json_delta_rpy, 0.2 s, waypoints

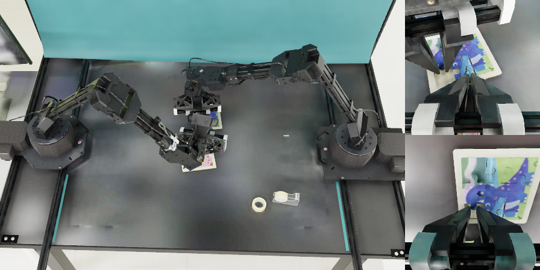R 117 17 18, -1 0 -100, 12 -99 0, 6. L 86 -17 16, 89 -19 -42, -19 -98 3, 0. Camera -773 -23 1254, 56 1 -83, 3 -100 0

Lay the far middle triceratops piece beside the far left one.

{"right": {"position": {"x": 3.1, "y": 2.3, "z": 9.0}, "rotation": {"roll": 1.0, "pitch": -0.3, "yaw": 0.1}, "grip": 0.00}, "left": {"position": {"x": -2.4, "y": 7.1, "z": -11.1}, "rotation": {"roll": 1.9, "pitch": 1.1, "yaw": -0.3}}}
